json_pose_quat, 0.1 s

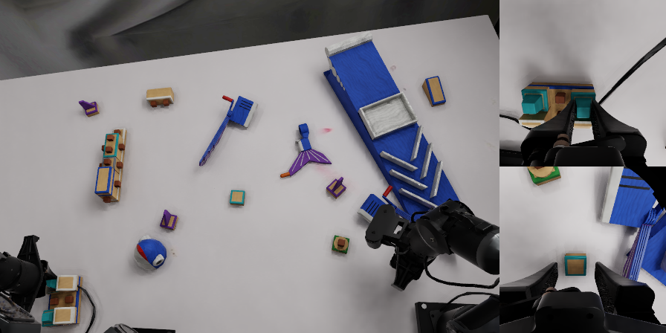R 139 -239 41, 0 1 -100, 79 -61 0, 48. L 150 485 51, 0 -1 -100, 100 5 0, 19. Camera -4 -1 843, 42 6 -91, -8 -99 -10
{"right": {"position": [0.139, -0.239, 0.041], "rotation": [0.004, -0.898, -0.440, -0.003], "gripper": 0.048}, "left": {"position": [0.150, 0.485, 0.051], "rotation": [0.005, 0.688, 0.725, -0.002], "gripper": 0.019}}

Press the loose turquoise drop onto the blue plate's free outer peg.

{"right": {"rotation": [0.003, -0.898, -0.440, -0.003]}, "left": {"position": [0.149, 0.483, 0.045], "rotation": [0.004, 0.694, 0.720, -0.003], "gripper": 0.000}}
